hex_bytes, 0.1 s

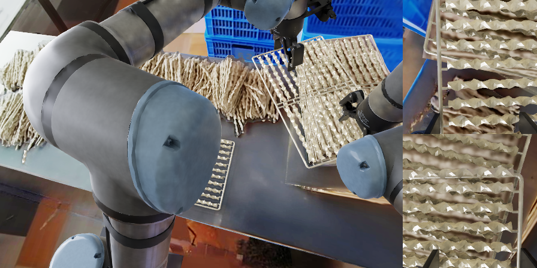R 301 601 276, 0 100 9, 27 8 -96, 88. L 176 597 531, 9 100 -3, 27 -5 -96, 88. Camera 757, -10 89 45, 99 11 0

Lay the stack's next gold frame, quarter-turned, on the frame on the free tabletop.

7D57F68007FF7FA7E201C7B47FF7FF8028067E1000
